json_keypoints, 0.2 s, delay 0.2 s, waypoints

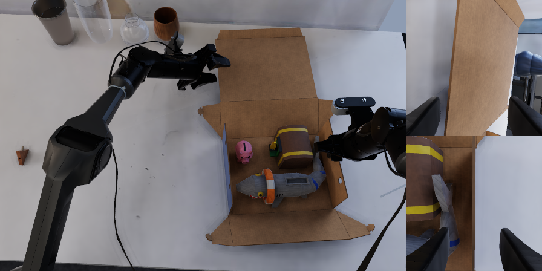R 339 -299 114, 21 3 -98, 10 -99 -1, 43. L 565 -18 83, 32 -82 -47, 11 -46 88, 60. Camera -3 3 857, 44 1 -90, 5 -100 2
{"right": {"points": [313.5, -302.6, 231.2, 335.3, -268.0, 114.1, 341.8, -330.6, 113.7]}, "left": {"points": [526.4, 80.8, 140.2, 569.5, -36.1, 118.6, 560.6, 0.8, 48.4]}}

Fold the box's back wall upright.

{"right": {"points": [315.1, -302.9, 195.5, 335.4, -267.9, 78.1, 342.4, -331.3, 77.8]}, "left": {"points": [539.2, 39.6, 117.8, 583.0, -76.7, 94.5, 573.6, -38.6, 24.6]}}
